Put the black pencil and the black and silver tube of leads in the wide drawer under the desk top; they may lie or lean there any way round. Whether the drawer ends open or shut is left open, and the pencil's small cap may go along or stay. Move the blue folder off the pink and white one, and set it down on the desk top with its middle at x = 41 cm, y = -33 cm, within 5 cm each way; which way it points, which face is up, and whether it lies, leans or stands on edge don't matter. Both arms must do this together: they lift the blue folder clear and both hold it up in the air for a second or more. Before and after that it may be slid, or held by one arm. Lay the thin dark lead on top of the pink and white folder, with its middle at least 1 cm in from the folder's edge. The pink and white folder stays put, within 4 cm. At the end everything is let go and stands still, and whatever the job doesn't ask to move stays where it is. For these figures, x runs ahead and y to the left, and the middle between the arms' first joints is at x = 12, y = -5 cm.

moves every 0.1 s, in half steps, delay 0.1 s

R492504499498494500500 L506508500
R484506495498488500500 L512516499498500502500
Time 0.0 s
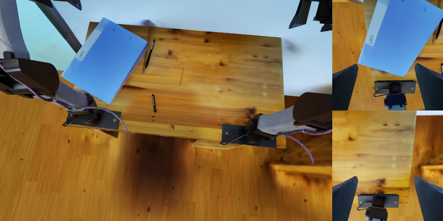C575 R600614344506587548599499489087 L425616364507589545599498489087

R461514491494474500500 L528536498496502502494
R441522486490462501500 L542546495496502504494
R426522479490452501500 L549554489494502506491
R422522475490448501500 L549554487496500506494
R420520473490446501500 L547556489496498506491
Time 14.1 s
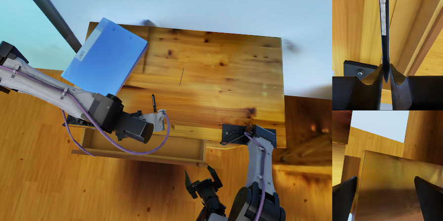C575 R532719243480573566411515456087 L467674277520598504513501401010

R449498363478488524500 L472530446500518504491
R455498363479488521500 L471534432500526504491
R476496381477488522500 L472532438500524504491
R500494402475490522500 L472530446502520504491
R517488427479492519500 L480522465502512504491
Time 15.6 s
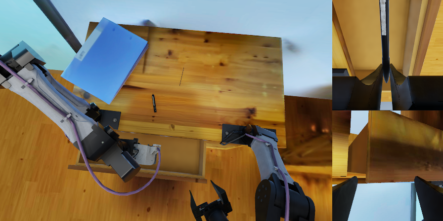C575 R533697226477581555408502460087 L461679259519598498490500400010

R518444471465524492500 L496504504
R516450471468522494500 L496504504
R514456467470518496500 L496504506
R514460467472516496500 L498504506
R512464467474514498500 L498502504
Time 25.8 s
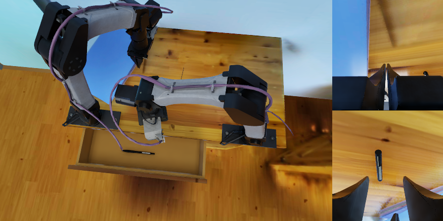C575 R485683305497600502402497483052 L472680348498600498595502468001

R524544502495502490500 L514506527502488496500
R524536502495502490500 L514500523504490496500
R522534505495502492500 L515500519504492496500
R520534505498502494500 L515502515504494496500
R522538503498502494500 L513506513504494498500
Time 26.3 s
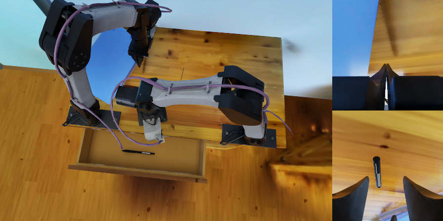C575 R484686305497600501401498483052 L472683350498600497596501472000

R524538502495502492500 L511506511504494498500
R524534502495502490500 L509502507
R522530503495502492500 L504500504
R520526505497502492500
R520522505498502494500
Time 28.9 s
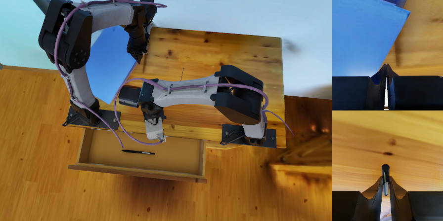C575 R486690306497600501402498483009 L471685355501600501598500480000

R520492499 L449488515512484501500
R520466499498502494491 L449488515512484501500
R518446499 L453488511510486503500
R500436498 L458490507508490503500
R478424501503502514491 L462490505508490505500
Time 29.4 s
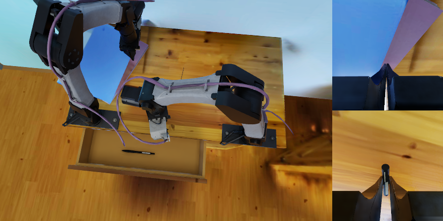C575 R492690306507600499402506483009 L463685360502600506600498491000

R468418504503502518491 L462490505508490505500
R470418504503502518491 L462490505508490505500
R470424504503502516491 L464492504508492505500
R474436504505502516491 L472492500508494503500
R476444504505502516491 L474492498506494504500
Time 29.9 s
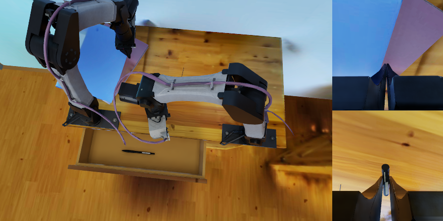C575 R491684306507600498402506483009 L460685362502600509600498496000

R478448501505502514491 L472490498506494506500
R478448501505502514491 L468490500506494506500
R478448501505502514491 L468490500508492505500
R478450501505502516491 L470492500506494506500
R478450501505502516491 L474492498506494506500
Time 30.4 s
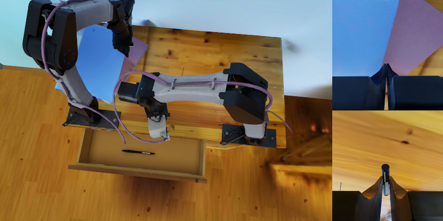C575 R491682306506600498402506483009 L457685364502599511600498500000

R478452501505502514491 L478492495504496506500
R478454501505502514491 L480492493504498506500
R482460503503502512491 L482492493504498504500
R490474503503502508491 L482492493504498504500
R496490500 L484492493504498504500
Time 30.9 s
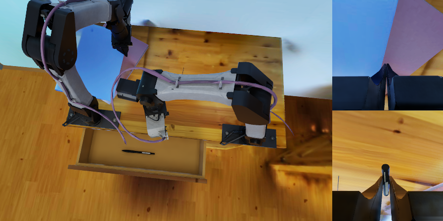C575 R489677307501600500401501484009 L456685364502599512600498501000

L486492495
L492496497
L494500496
L496502496
hold
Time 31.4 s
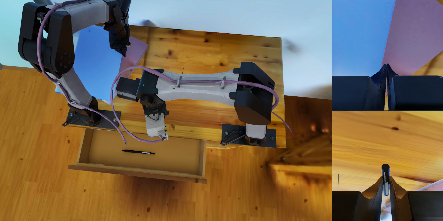C575 R488676307499600500401499484009 L454684363500599514600499502000

hold
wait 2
R504500498500504498491 L504486500
R508496493500510498491 L504472500
R519492485500524500491 L500452496500500496514
R526488474500536500491 L496436498503498490506
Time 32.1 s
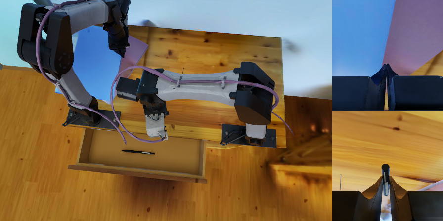C575 R489676306500600500401500488009 L453683361499599511600501503001

R538490463500546500491 L480438497507494480506
R549496457500554498491 L469450488506492470500
R551506453500558496491 L458466473502494464508
R545512451500560498491 L455484455495496462506
R541514449500562498491 L453490459493500460508
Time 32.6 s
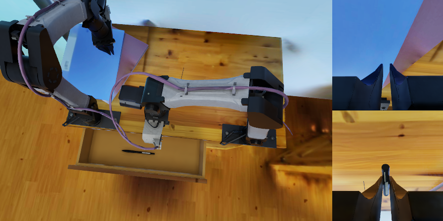C575 R495673300500600500401500516009 L442673358507599516599491513011

R535514448500562498491 L454488467497500458506
R528514446500562500491 L451488479501502456509
R524514444500562500491 L451486485503504456506
R524514442500562500491 L450488497505506456508
R522514442500562500491 L451488509509506455506
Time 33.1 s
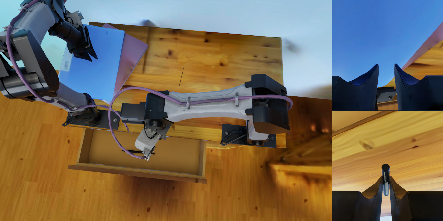C575 R499675289500600500413500549009 L425671351526596514593471524024

R522516442500564500491 L444488526513504455509
R520516443500564500491 L440482536517502457506
R520518443500564498491 L436484536519502459508
R518518443500562498492 L434486536521500459506
R518522443500562498491 L432488531523498460509
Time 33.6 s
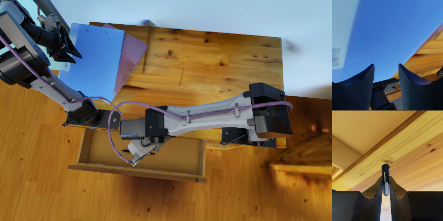C575 R501675279500600501434499575009 L411670350545588516583453530036

R516524443500562496491 L428492529526496462506
R518528443500564496491 L427494521526496462508
R518530443500564494491 L427498515526494464506
R520532443500562494491 L432506508528494466509
R520534443499562492491 L438512504528494470506
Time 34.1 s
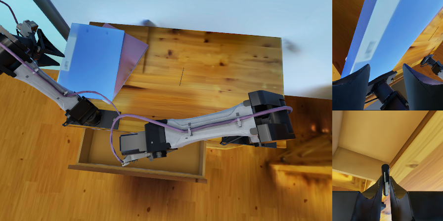C575 R502676267497600501468499595009 L394669348564573524564432534051

R521548449501556492491 L455524511528496474500
R519560457501548492491 L471532518527498478500
R520582473501534490491 L485538523525498478500
R521596485501522490491 L492540525523498478500
R524604494501512488491 L494540526521496479500
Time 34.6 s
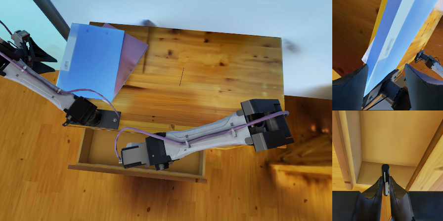C575 R502683258496600500497500600009 L387675345574560531553420529055

R526606498501506488491 L496540526521496479500
R526608498501502490491 L496532526519494483500
R528606500501500490491 L494526524517494485500
R530606500501500488491 L494514524513494489500
R530606500501500488491 L494508524512494493500
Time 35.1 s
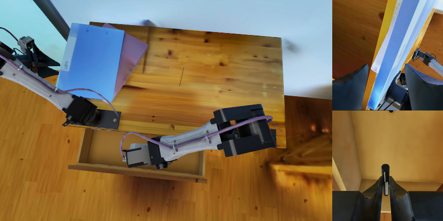C575 R501701257496600500501500600009 L387682346579551534545414524055

R530602500501500488491 L496504524510494493500
R532596502501500490491 L496504524510494493500
R532582502501500490491 L495504522508494493500
R534570502501500490491 L497504522508494493500
R532552502501498490525 L499504518506494494500
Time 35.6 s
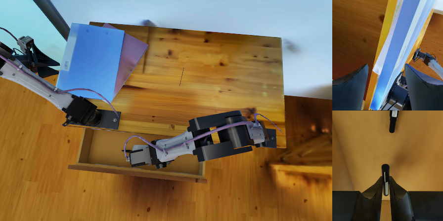C575 R501717257497600500501500600009 L386682347580549535544413522055

R530540502501498492525 L501502512504496496500
R528530500501498492519 L501500508
R528528500501498492500 L500500504
R530516502501498492500
R528506500501498492500
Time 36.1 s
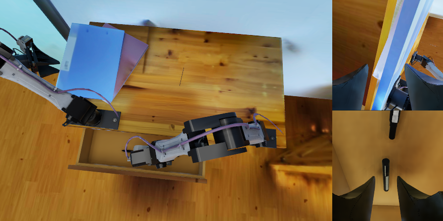C575 R502720257498600500502500600033 L386682349580547539542412521055

R528476500501498492500
R524446500500498494500
R510444497
R496430494498498506500
R502426496
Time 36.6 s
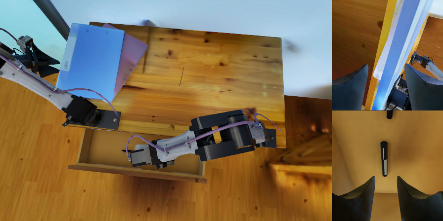C575 R505713258502600501501499600033 L386682349580547539542411521055

R498416496
R486436493499498508500
R484442493497498508500
R496448494
R498446494
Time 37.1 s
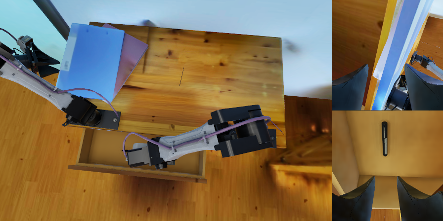C575 R505699258503600501501499600033 L386682349580547539542411521055

R490448495498498506500
R490456495499498508500
R494468494498498506500
R496474494
R496476494
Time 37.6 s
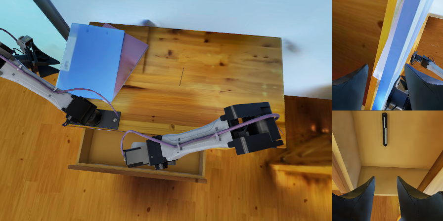C575 R505691258502600501501499600033 L386682349580547539542412521055

R496476494
R496474494
R494474494
R494478494
R494484494
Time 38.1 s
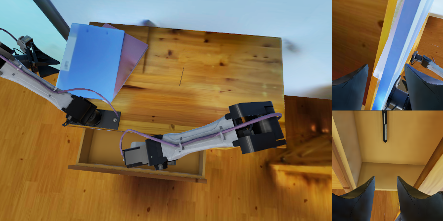C575 R505687258502600501501499600033 L386683348580547538542412521055

R496490494
R498492494
R498492496
R498492496
R498494496
R500496496
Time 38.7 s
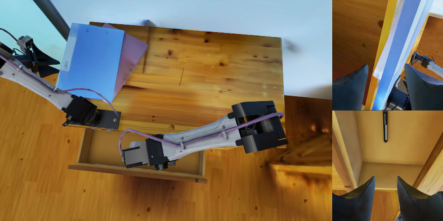C575 R505686258501600501501499600033 L386683348580547538542412521055

hold
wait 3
R505496508498506500500 L506500504
R509492515496510500500 L513498507502500498500
R520482535490524501500 L529498514504500494500
R536478552486536497500 L543496521505500490500
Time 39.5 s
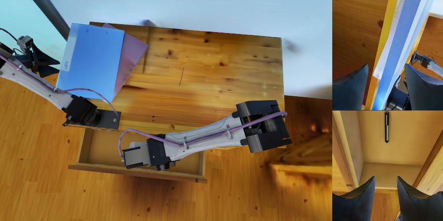C575 R504684258498600500502500600033 L386683349580547538542412521055

R546476565482546497505 L556494526507498487500
R550476565480550497505 L558492532509496487500
R554478563478550497505 L554488530509496487500
R554482561476550498500 L548484531509496489500
R556488558476550500500 L534484524510494493500
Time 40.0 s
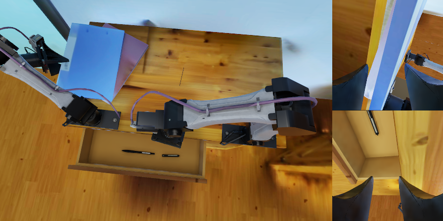C575 R511676272492599491531511594039 L396683352584539537534408519055

R556490556476550502500 L521486519508494495500
R556492554476548504500 L511486513506494500500
R554494555476548506500 L509486511506496502500
R556498554474548506506 L509488507504498502460
R554498555474546508506 L509486507504498502460
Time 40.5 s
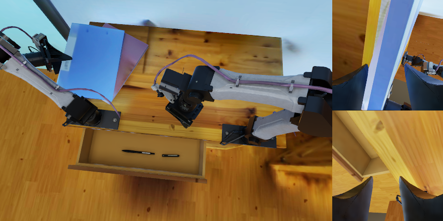C575 R520671287481597484560525576041 L399683354585536539531407518047

R554500553477544510505 L507486508504498502463
R552500553479542511500 L504496502504502506468
R551500551479540515500 L502496500502502506469
R549500551479540517500 L500496500502502506469
R539500544479538521500 L502490500
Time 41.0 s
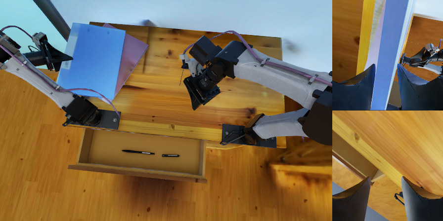C575 R530669303466593484579538548047 L400681355585534541530406517033

R529500540480536523500 L504486500502500502490
R516502531480532529507 L508474499506500504490
R506504530482532533507 L510462501510498503490
R498504526482532537506 L512452505514498503490
R496502524483534539500 L514446507516498503471
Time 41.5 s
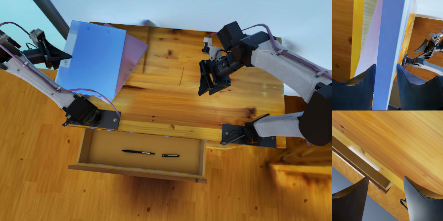C575 R535668313449586489582552525053 L401678355583536542533407514031

R494500524483536541500 L517444509516496503472
R494496524483536541500 L517444509516496503474
R492494525485536543505 L523450509514496499476
R494494526485538543505 L531458508512498495477
R495494522485538543506 L543470507507498491479
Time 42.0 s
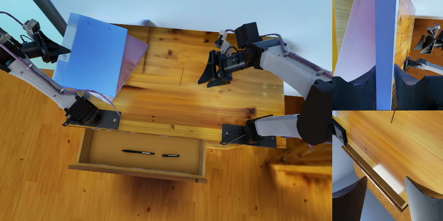C575 R535668324427568506568573506059 L404667356581535546538407504023

R495494522483538543500 L555472510505498488479
R495494518483536543500 L559472512503496486479
R497496518481536543500 L561470514501494484490
R495498510481530541500 L561466514499492480490
R494502506479526540500 L563462516497490478490
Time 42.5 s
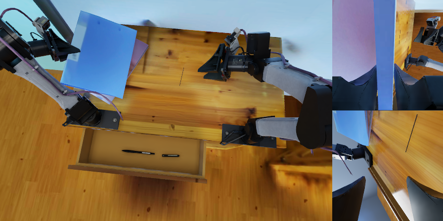C575 R534665334416545529547588501063 L415665356584534542538408499022

R492508503478520538506 L563462516496490476490
R492516503476516536506 L565462516496490476490
R492524501472514536505 L567462516496490474490
R492526503472514534500 L569462513496490474490
R494528500470514532500 L571460511494490472490
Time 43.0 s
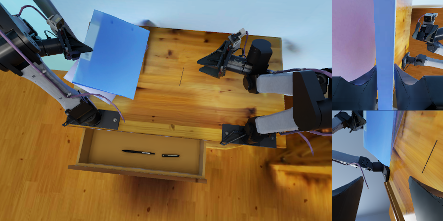C575 R531662340411519542525597507070 L428664356586533540537407497022

R494530500472512528500 L573458509492492470490
R496530498471510520500 L575456507488492469490
R498532496471508512500 L574454505486492467490
R502526496476508508500 L574452499482492463490
R504522496482506503500 L574452493477494459490
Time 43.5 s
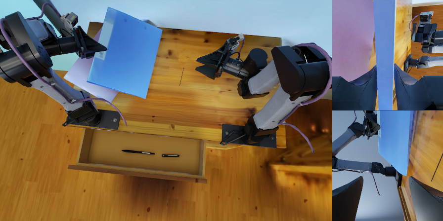C575 R529662341411508545510600502070 L442664358586532540539408491022

R504524494484506501500 L573456487473494458490
R504522494486504501500 L573458481469496458490
R502520496488504501500 L572460473463498458490
R502510500 L570466471459502459490
R502504500 L568476471459502463490
